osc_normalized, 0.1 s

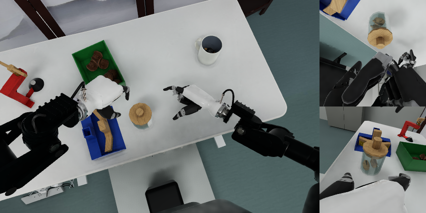R 383 -102 93, -4 91 -41, 97 13 20, 90, tips -18 115 191, -9 204 182, -25 143 149, -46 147 143, -68 151 138. L 386 44 198, -35 -39 -85, 76 -65 -1, 45, tips 43 111 190, 43 191 193, 49 130 148, 69 135 140, 89 138 129. Camera 191 -17 810, 26 -7 -96, -26 -96 0

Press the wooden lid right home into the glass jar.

[0.000, 0.000, 0.000, 0.000, 0.000, 0.000, -0.99, 0.000, 0.000, 0.000, 0.000, 0.000, 0.000, 0.000, 0.000, 0.000, 0.000, 0.000, 0.000, 0.000, 0.000, 0.000, 0.005, 0.003, 0.009, 0.000, 0.000, 0.000, -0.06, 0.000, 0.000, 0.000, 0.000, 0.000, 0.000, 0.000, 0.000, 0.000, 0.000, 0.000, 0.000, 0.000, 0.000, 0.000]
